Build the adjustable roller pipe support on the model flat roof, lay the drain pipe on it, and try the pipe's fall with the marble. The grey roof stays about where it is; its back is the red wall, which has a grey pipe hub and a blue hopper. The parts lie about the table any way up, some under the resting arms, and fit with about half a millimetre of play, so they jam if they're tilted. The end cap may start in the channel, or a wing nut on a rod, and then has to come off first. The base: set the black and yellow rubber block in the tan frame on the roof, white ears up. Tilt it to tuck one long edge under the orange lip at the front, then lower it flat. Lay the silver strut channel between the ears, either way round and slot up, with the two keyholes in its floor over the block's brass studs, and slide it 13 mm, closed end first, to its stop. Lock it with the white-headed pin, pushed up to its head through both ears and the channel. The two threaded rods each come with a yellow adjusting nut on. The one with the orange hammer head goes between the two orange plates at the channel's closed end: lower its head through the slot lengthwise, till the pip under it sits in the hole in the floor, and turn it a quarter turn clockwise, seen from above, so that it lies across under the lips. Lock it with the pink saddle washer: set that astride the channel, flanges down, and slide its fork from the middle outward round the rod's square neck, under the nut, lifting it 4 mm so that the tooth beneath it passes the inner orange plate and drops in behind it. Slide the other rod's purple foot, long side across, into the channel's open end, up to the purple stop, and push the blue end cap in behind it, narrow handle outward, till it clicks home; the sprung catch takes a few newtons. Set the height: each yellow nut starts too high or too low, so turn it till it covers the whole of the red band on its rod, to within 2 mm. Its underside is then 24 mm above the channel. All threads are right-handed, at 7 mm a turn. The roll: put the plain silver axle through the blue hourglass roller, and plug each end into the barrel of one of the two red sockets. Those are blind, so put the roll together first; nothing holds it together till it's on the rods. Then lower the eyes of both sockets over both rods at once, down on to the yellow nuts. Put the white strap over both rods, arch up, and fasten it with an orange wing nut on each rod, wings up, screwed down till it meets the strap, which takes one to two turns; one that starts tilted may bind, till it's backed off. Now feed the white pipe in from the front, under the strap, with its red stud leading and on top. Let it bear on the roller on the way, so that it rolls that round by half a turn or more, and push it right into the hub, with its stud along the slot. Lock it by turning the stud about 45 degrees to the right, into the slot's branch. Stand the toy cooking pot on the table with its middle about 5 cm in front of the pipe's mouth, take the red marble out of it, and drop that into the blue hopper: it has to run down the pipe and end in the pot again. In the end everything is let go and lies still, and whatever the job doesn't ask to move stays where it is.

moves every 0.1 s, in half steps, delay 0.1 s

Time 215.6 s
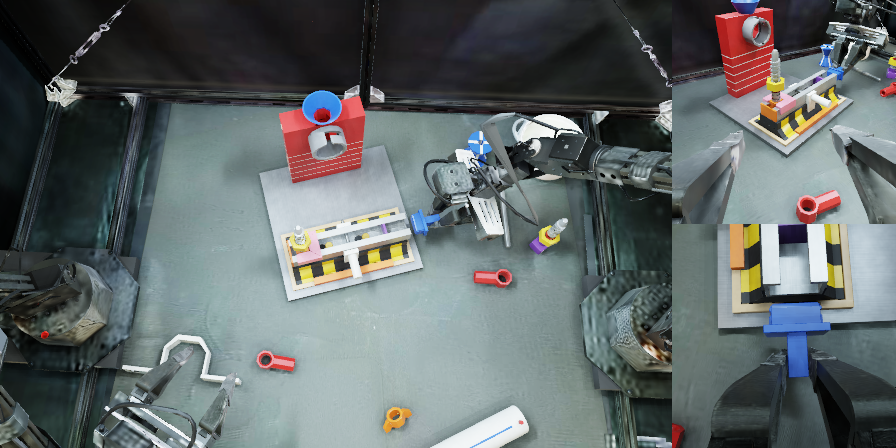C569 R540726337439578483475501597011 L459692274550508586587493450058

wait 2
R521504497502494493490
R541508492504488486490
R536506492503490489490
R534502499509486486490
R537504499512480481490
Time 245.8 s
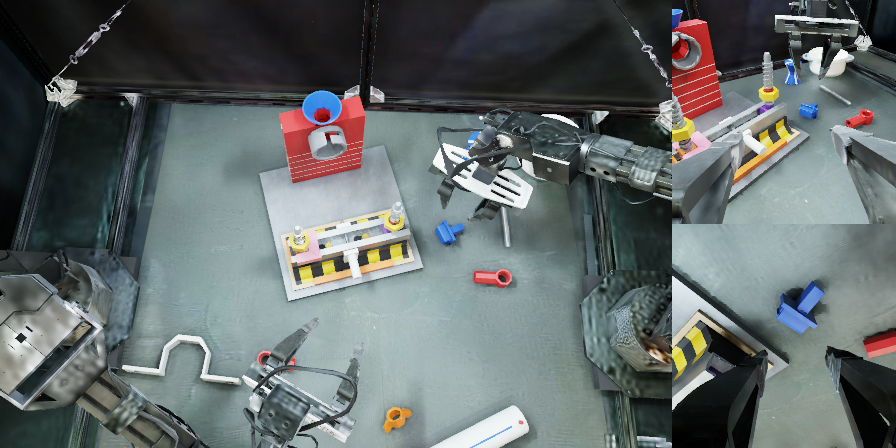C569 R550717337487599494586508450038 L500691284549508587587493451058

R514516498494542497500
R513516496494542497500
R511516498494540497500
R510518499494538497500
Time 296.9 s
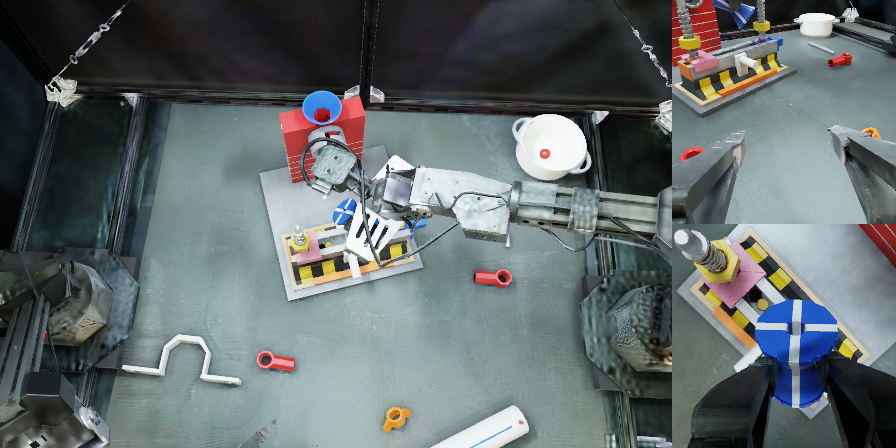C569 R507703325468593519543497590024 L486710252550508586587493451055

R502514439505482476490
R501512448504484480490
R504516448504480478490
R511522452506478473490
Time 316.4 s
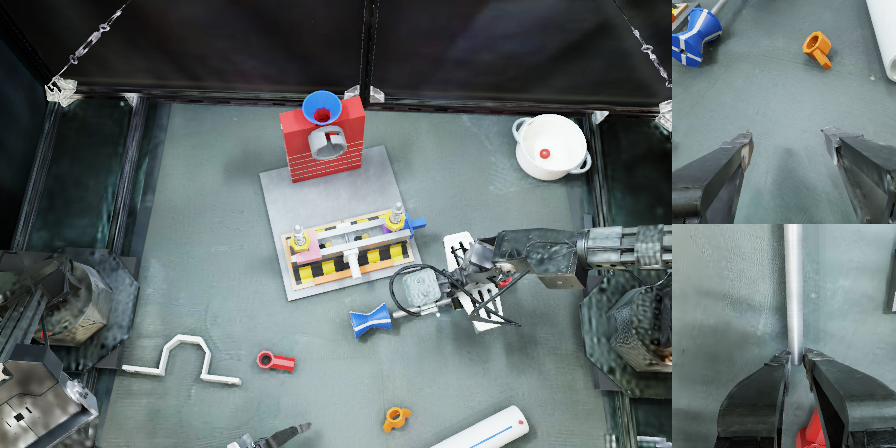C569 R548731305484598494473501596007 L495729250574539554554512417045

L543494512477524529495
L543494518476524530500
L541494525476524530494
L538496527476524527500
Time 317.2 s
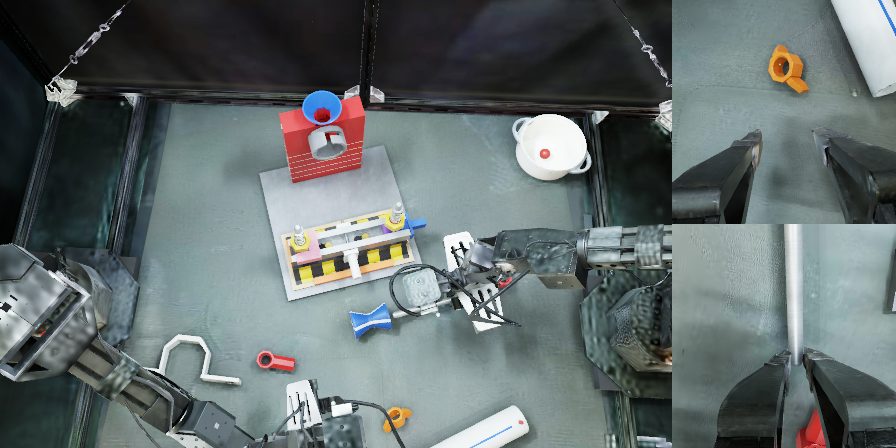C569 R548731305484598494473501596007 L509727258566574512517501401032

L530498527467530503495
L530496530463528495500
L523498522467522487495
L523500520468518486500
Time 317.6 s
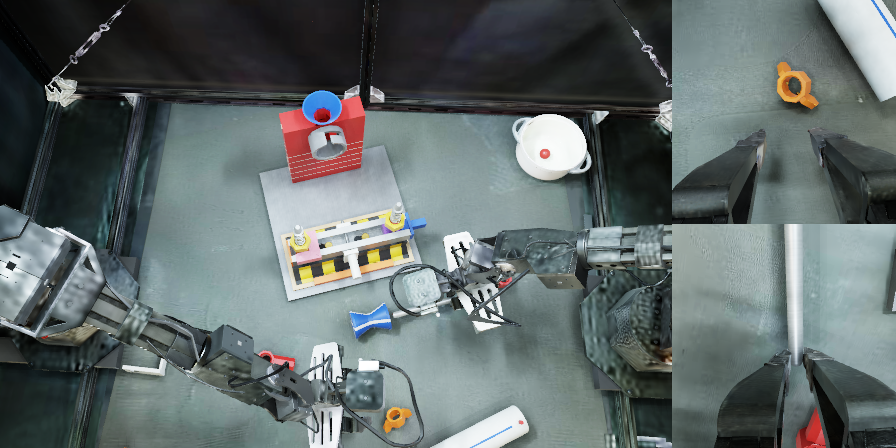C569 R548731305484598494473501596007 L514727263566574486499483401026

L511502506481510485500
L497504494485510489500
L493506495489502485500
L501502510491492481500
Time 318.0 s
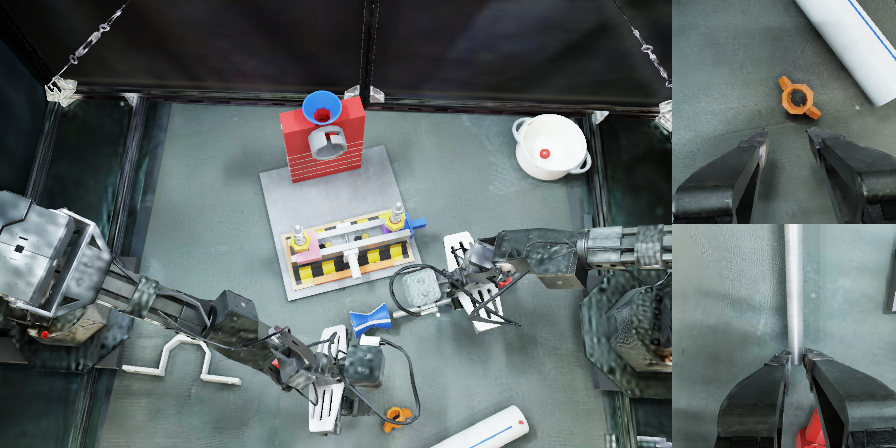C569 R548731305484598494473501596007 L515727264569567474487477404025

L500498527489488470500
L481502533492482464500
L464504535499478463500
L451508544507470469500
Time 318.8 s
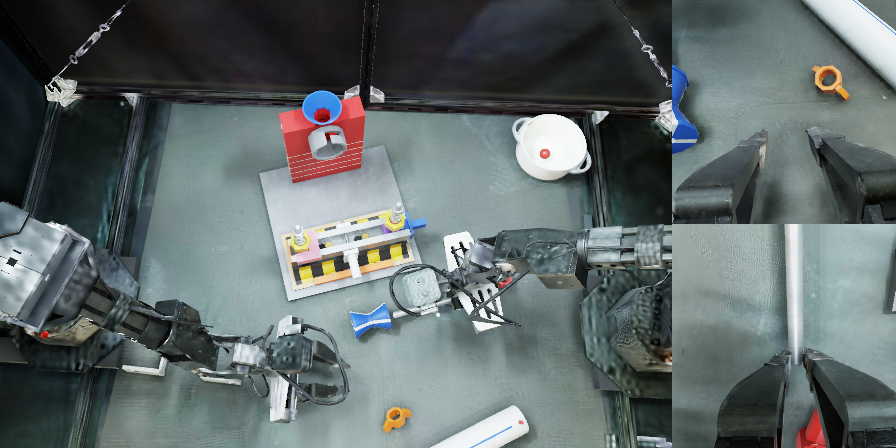C569 R548731305484598494473501596007 L504727275590543495501486401025

L460514555513474494500
L463516560513474496500
L464522570516470499500
L470522562514474501500
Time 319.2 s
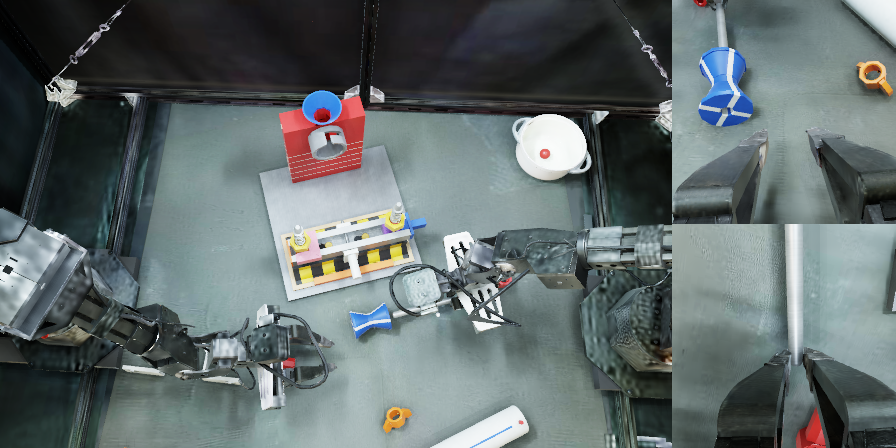C569 R548731305484598494473501596007 L498727285592538513517493402025

L489520553510478499500
L507518550509480498500
L511516542506484497500
L518514529504490499500
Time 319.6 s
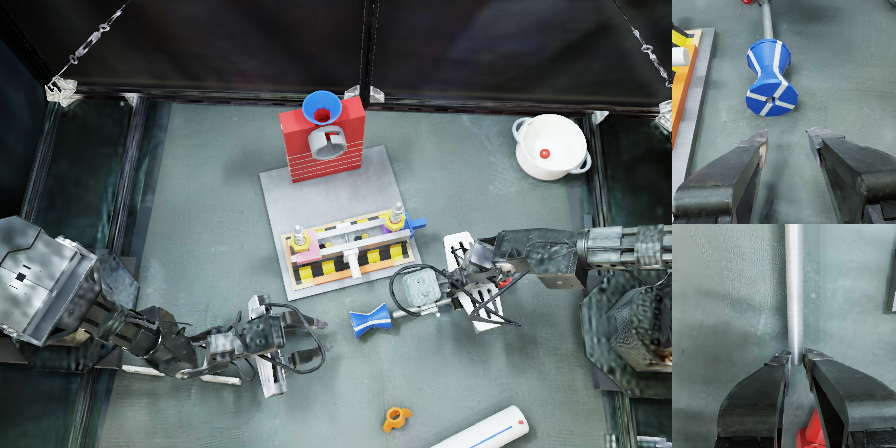C569 R548731305484598494473501596007 L497728290590537522525496403025

L520516522503494500500
L522518518
L518518516
L511516512
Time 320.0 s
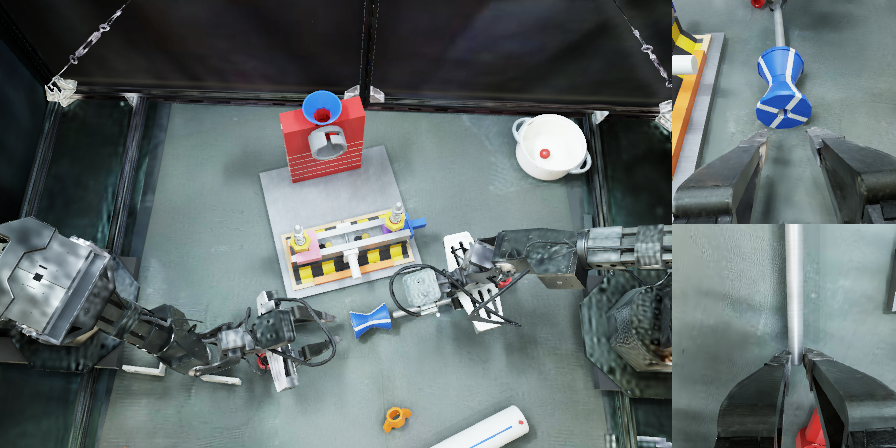C569 R548731305484598494473501596007 L501730293590536524527496404025

L511516509
L511516506
L514516506503500500500
L513516505
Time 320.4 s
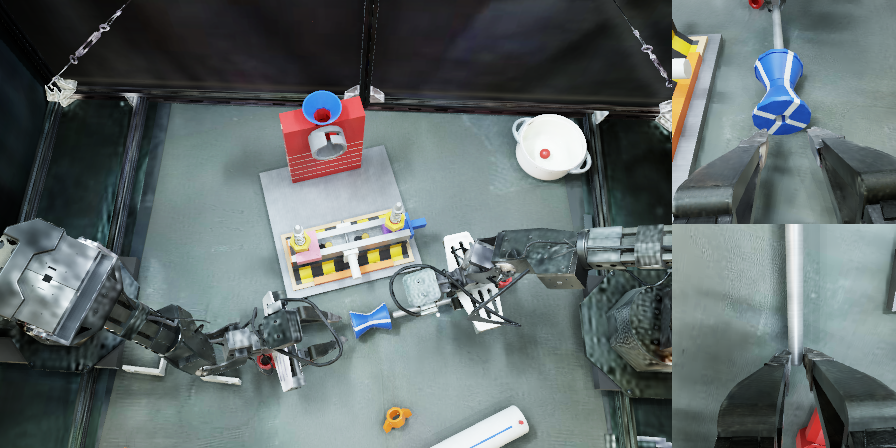C569 R548731305484598494473501596007 L503730292590536524527496404025

L508512509
L502510509
L500512508
L500512508
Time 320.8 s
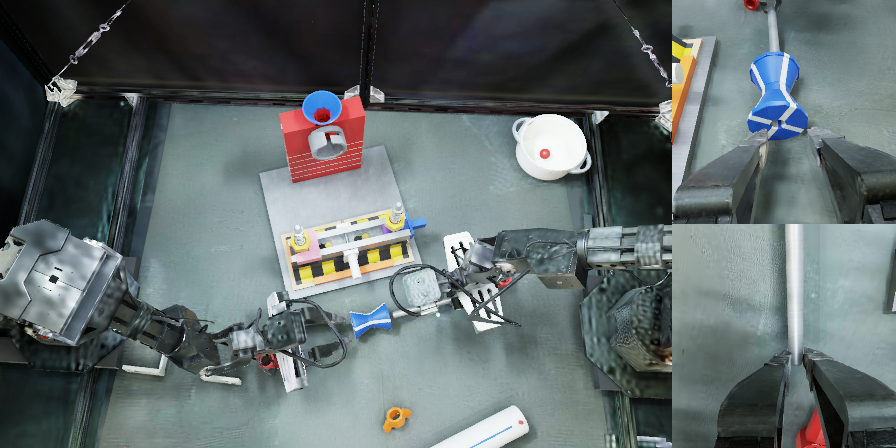C569 R548731305484598494473501596007 L504731292591536523526497403025

L500510508
L500506508
L501504507
L501502504
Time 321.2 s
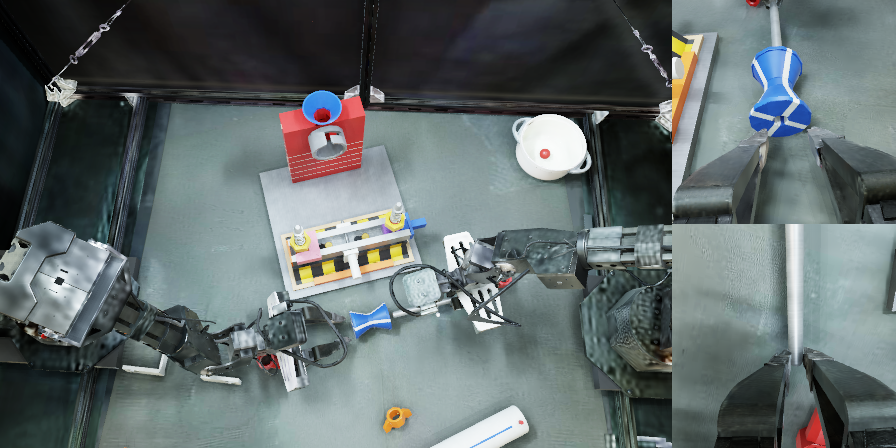C569 R548731305484598494473501596007 L504732293590536524527498404025

hold
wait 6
R497500500
R494502497
R489502497
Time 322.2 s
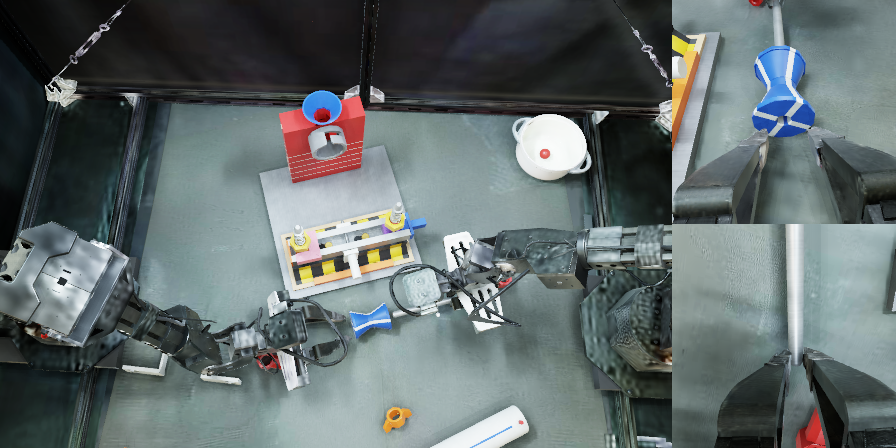C569 R548731305484599494473501596007 L504732293590536524527498404025

R483502496
R480500496
R480498496
R480496496
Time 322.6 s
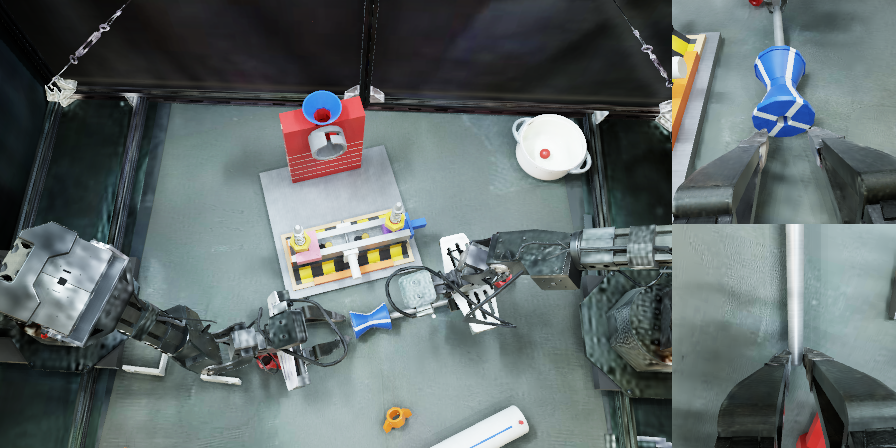C569 R546732304484599494473501596007 L504732293590536524527498404025

R480496496
R483496496
R486498496
R487496498
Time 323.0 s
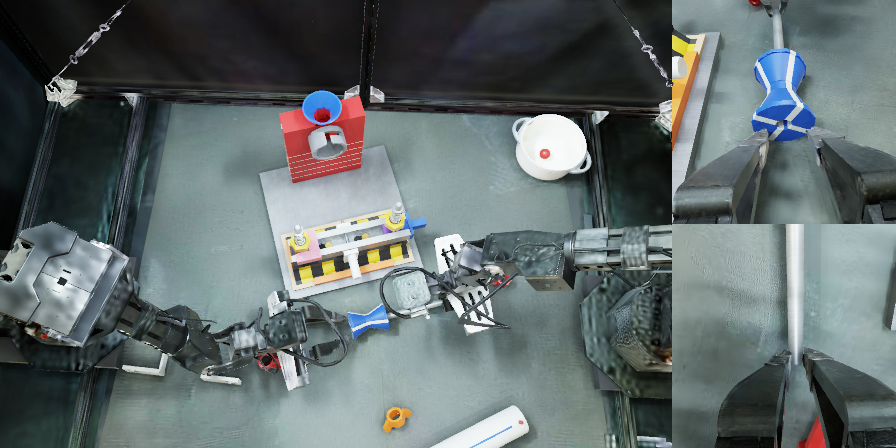C569 R544732304484599494473501596007 L504732293590536524527498404025

R490498498
R492498497
R490496498
R493498498
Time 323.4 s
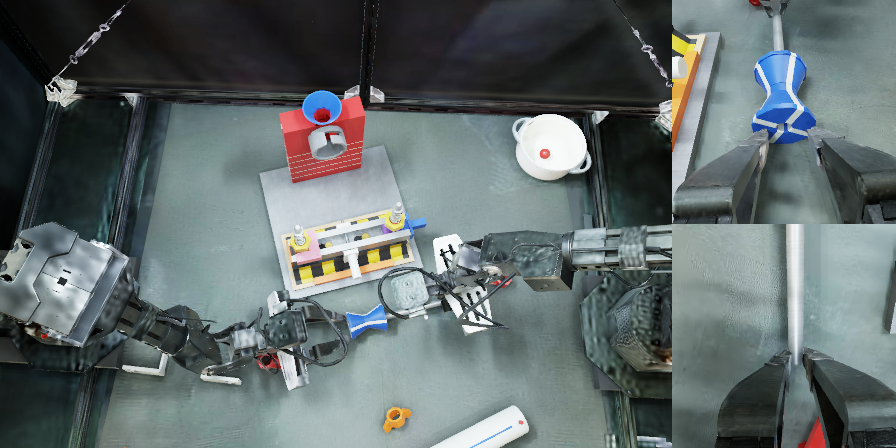C569 R544732304484599494473501596007 L504732293590536525527498404025

R493498498
R493498498
R494498497
R497496500
hold
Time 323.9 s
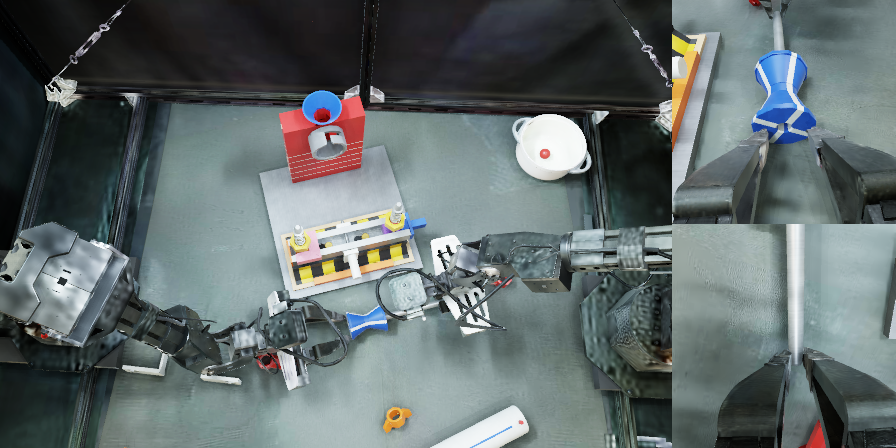C569 R543732304484599494473501596007 L504732293590536525527498404025

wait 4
R496500498
R493500495
R489500494
R487502495
R486502494
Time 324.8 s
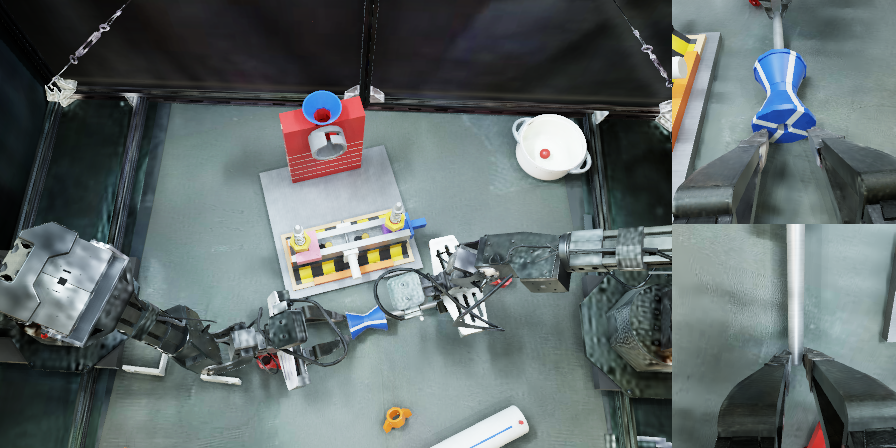C569 R542731303483598494474501596007 L504732293590536525527498404025

R486502494
R485502495
R486502494
R483500494
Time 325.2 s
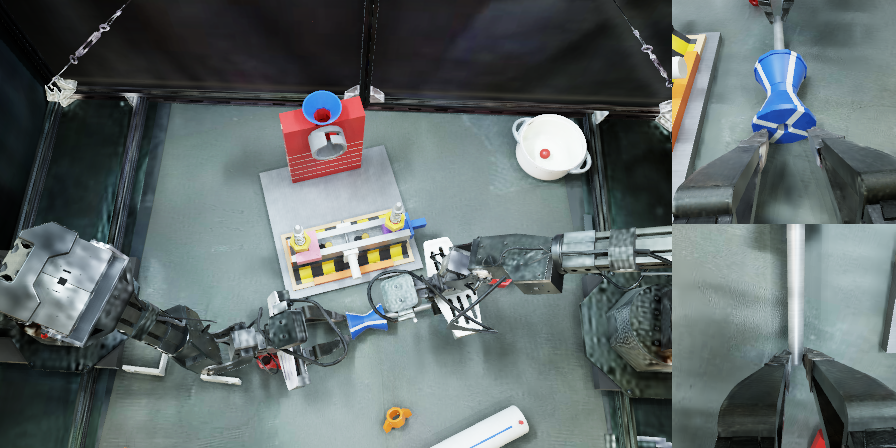C569 R539731303484598494474501596007 L504732293590536525527498404025

R483500494
R485500495
R485500495
R483500494500500500494
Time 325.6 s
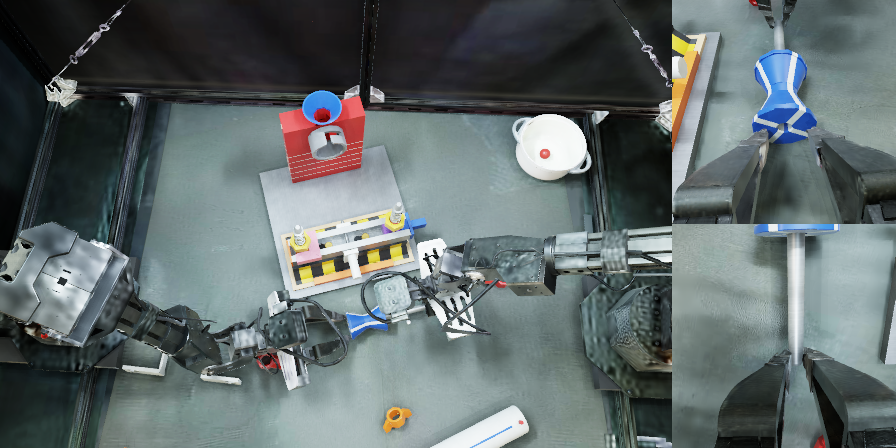C569 R537731302484598494474501596007 L504732293590536525527498404025

R485502495
R482500495
R482500495
R485500495
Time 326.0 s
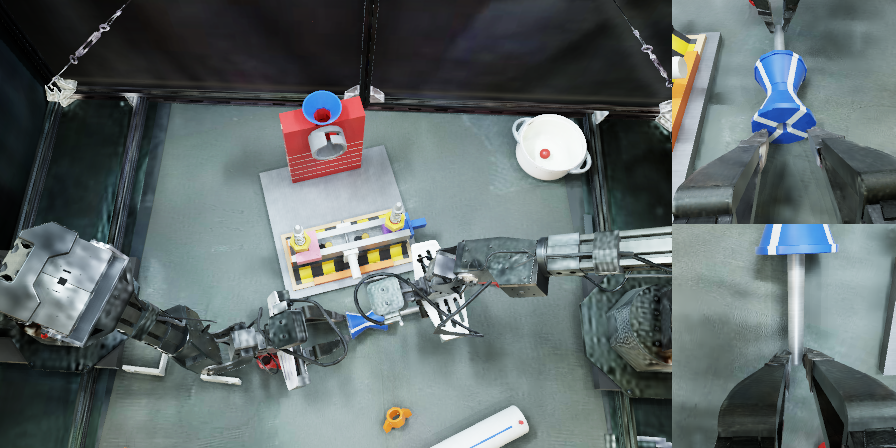C569 R535731301484599494474502597007 L504732293590536525527498404025

R486500494
R483500494
R485502495500500497494
R486502494
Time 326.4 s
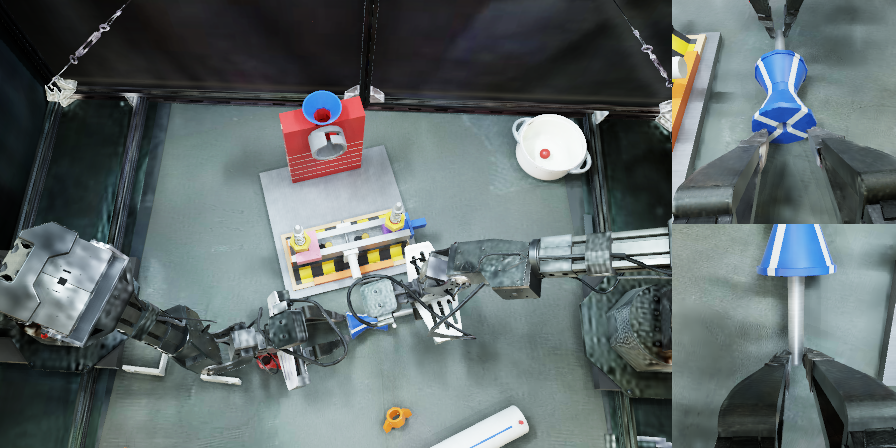C569 R532731301484599494474502597007 L504732293590536525527498404025

R486502494
R486500494
R486502494
R486500494
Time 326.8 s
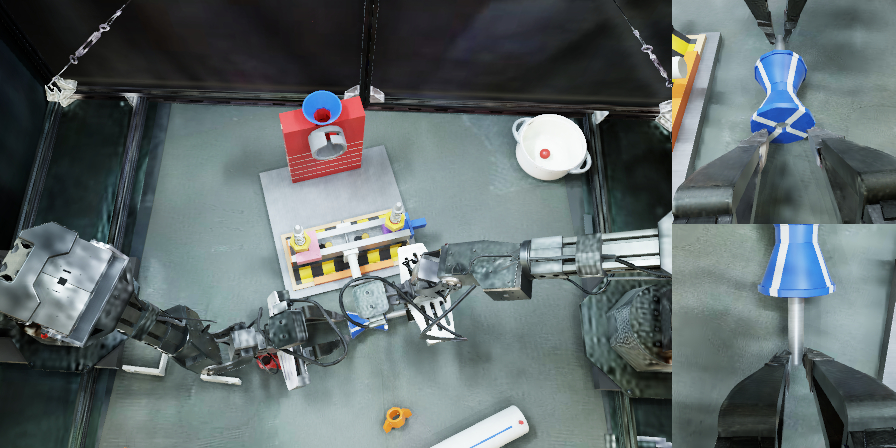C569 R530731300485599494475502597007 L504732293590536525527498404025

R486500494
R486500494
R485500495
R485502495
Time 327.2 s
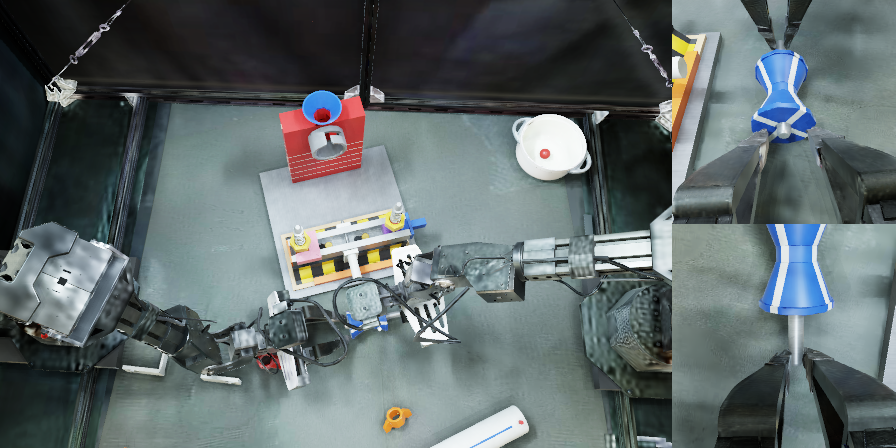C569 R528731299485599494475502597007 L504732293590536525527498404025

R485500495
R485498495
R486500494
R483500494
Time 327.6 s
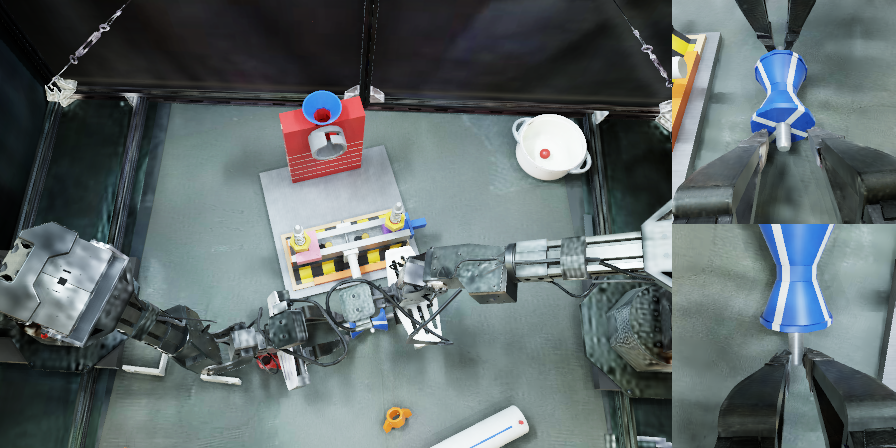C569 R525731299485599494475502597007 L504732293590536525527498404025

R485500495
R487498495
R493498498
R496500498
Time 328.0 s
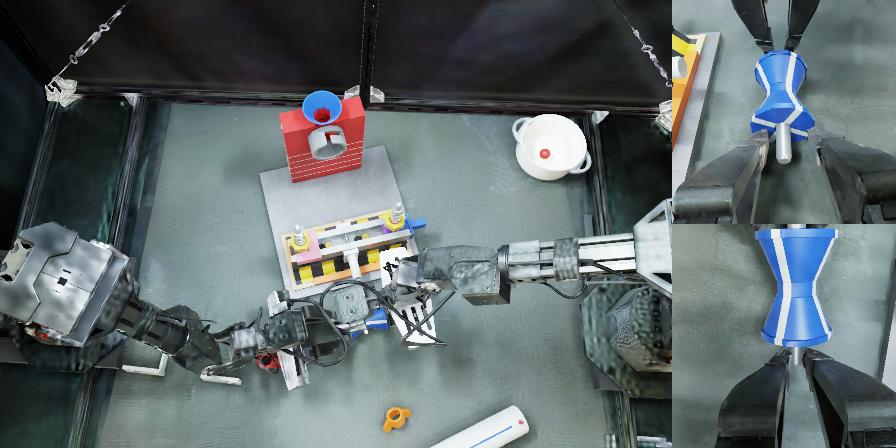C569 R523731298485599494474502597007 L504732293590536525527498404025

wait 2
R499500499500500500514 L474488489
R499500499500500500513 L449478476500504500500
R504470502501502501510 L443474476
R507440505 L450478481
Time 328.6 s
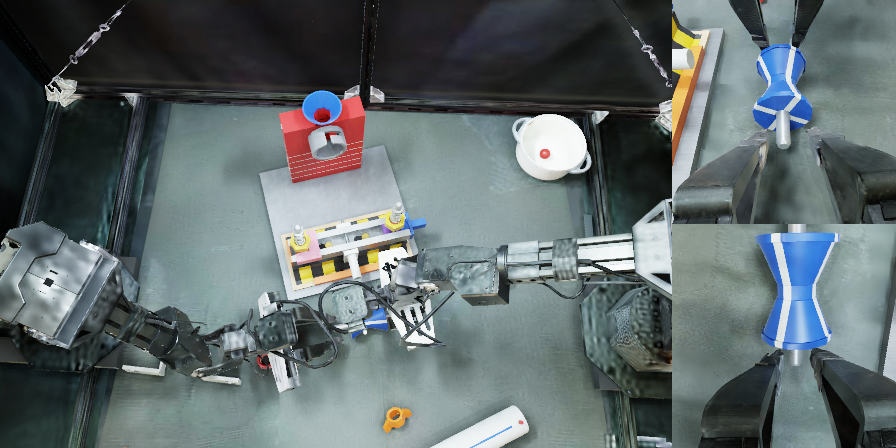C569 R524731298486599494475502597018 L498730291590536523526498403025

R508414506 L457486491500500503500
R501430507500502506500 L471490494
R507450496501504507500 L469498493498502507500
R511462485504504507500 L464504493497504511500
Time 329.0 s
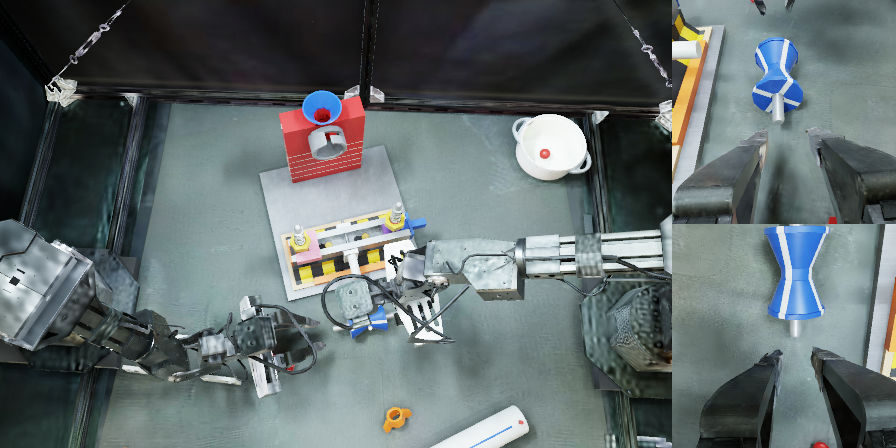C569 R525721298485599494475502597018 L493728290590537524526497404025

R517458471508508515506 L464502490494512517500
R523458454512512519506 L469500490489516521500
R530462446516516526509 L482494484488524522509
R537466445517518528506 L491492481488528522509
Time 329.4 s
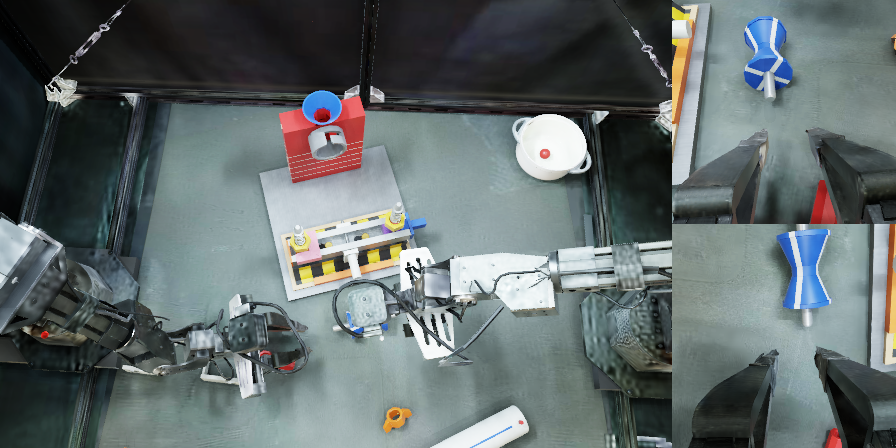C569 R527714293476597501484495599025 L488728288587546515520494402026

R544472450517518531509 L488490478489530524511
R548476454517518531507 L483490478489530526506
R547480463515516532509 L470492482491528532509
R547480468517516533506 L461490484495528534507
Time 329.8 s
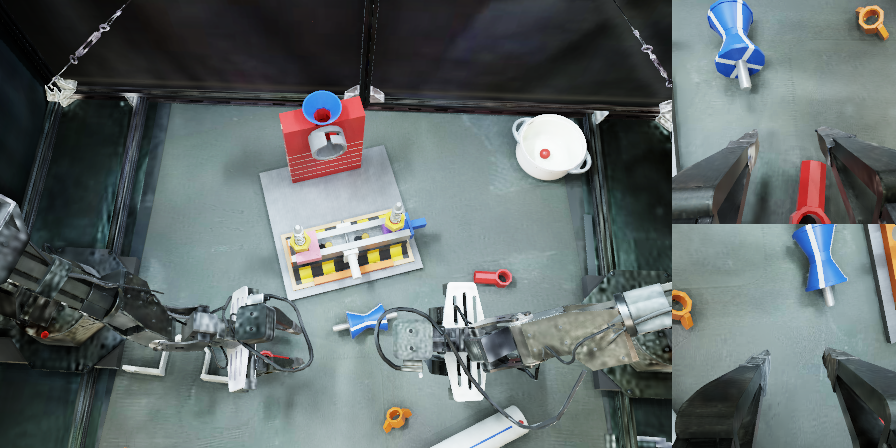C569 R534708282458589516503484599037 L485726284578562494502488401041

R545482475518516535509 L454488488501526534507
R545484481518514535507 L451488493508524533500
R543486485518512538510 L452488489507520529500
R529494496513506523507 L459490497513510523500
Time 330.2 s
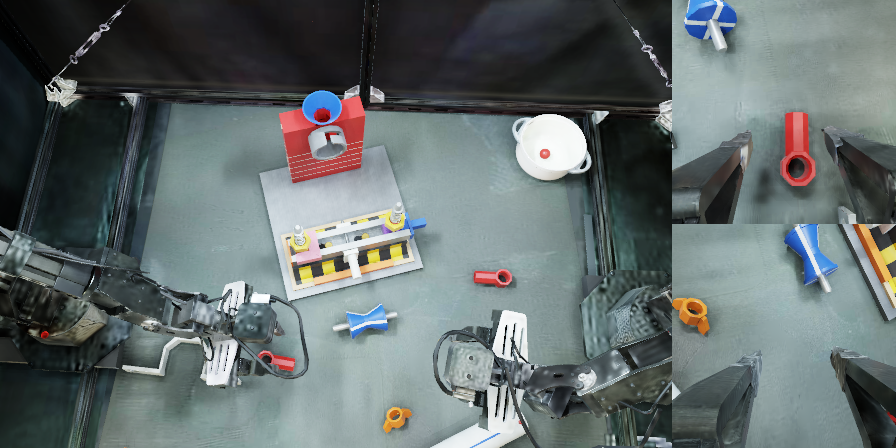C569 R542705277441576528521481596048 L476725282563577485490489401047

R527494497514506525500 L449488495517510525500
R519498507509506516500 L463490498519510518500
R527502500514504522506 L466488498519512515500
R531504502514508530506 L467490500516508515500
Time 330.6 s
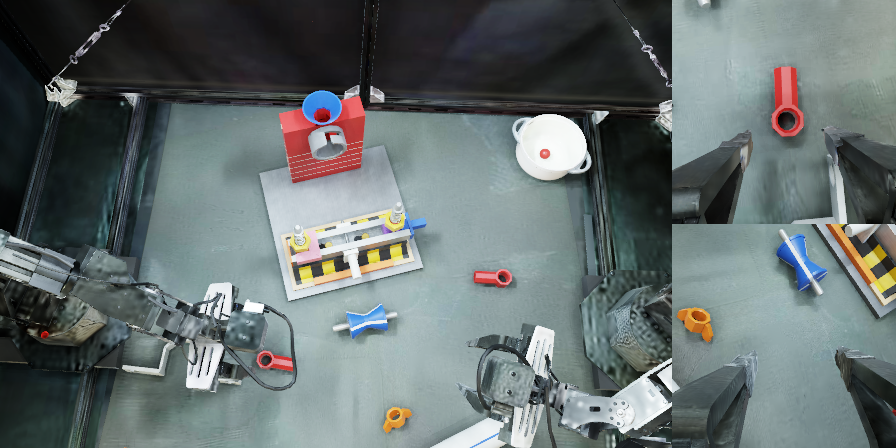C569 R545703276433566534529481594053 L468724282552585489488495401047

R530504494512508537506 L478492496511504512500
R527504491512504540500 L492494494505504506500
R529502496512504540500 L503496497
R530504503514504539500 L506496497
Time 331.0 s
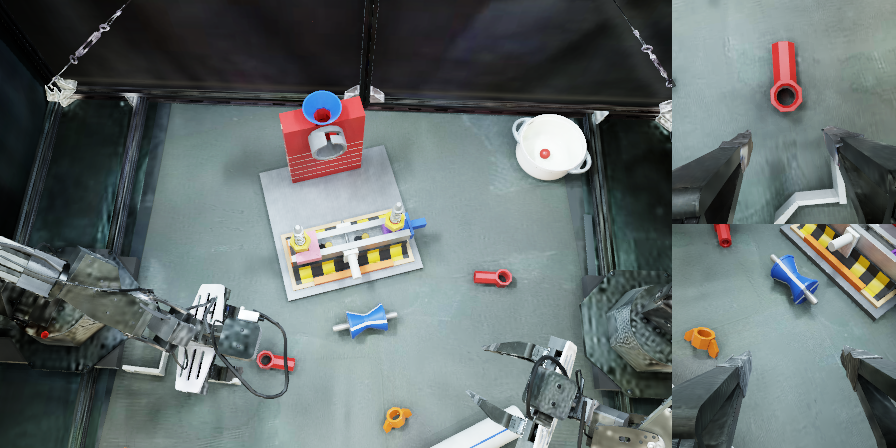C569 R549703273422549539538487592059 L464723282547588492486498401047

R522506507513502526500 L506496497
R519504512513502520500 L506496497
R518504514510502520500 L503498497
R519504512510502520500 L501500499
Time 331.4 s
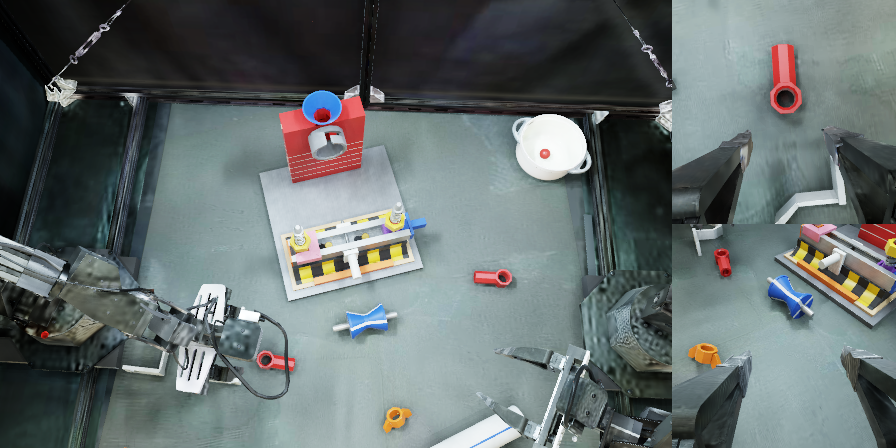C569 R553703273416532543543494590059 L465723282547588492486498401047

R519504512510500518500
R514504512511500512500
R512504511509500513500
R512504508508500517500
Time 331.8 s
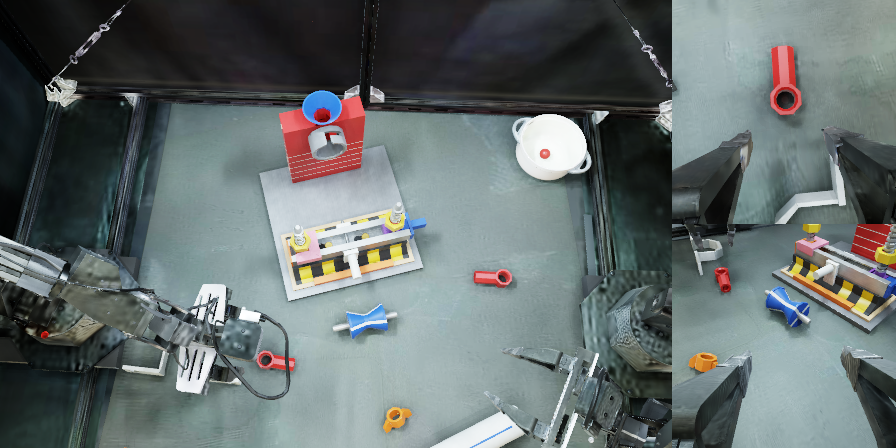C569 R555703273414524544545497589059 L465723282547588492486498401047

R513502505508498515500
R508502509510498508500
R505502512508498503500
R504502513508500500500
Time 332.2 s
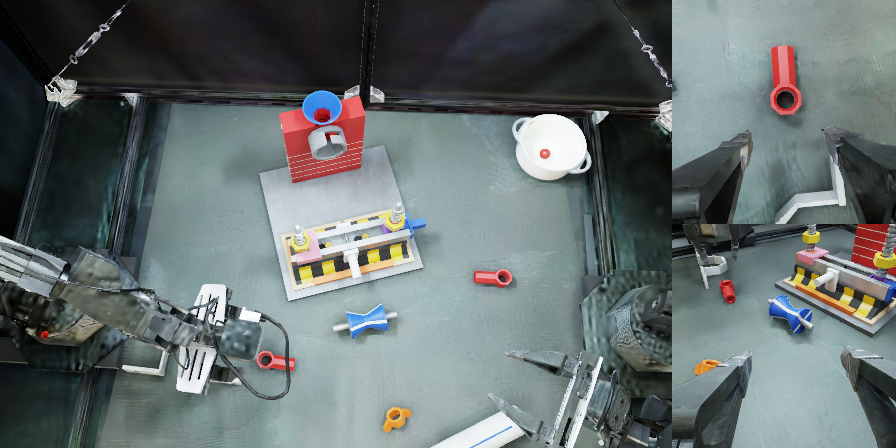C569 R556703272412518544545500589059 L465723282547588492486498401047

R505502512508500500500
R505502512508500500500
R504502510507500499500
R503500506
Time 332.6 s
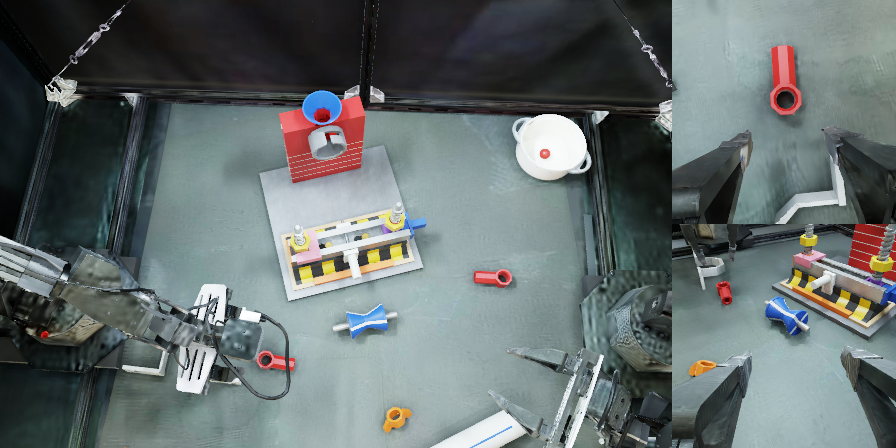C569 R557703274412517545545498589059 L465723282547588492486499401047

hold
hold
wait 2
L509516495
L519532491
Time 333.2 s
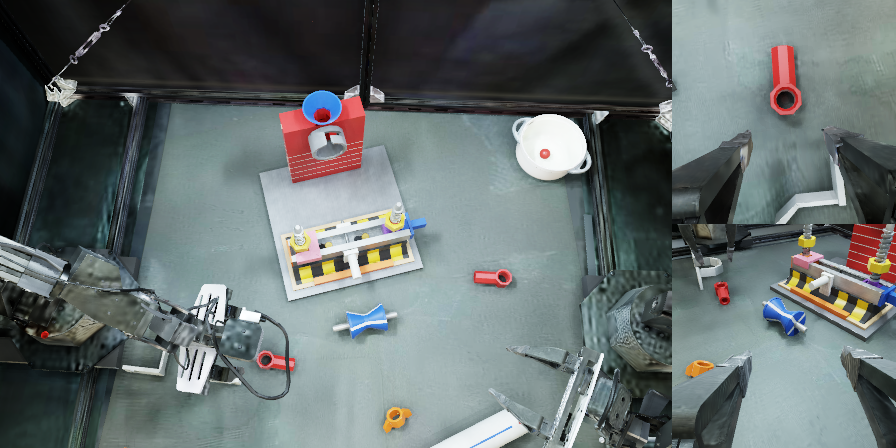C569 R557703274412517545545497589059 L465723282547588492486499401047

L520542493
L521536497500498500500
L516530499
L514522501
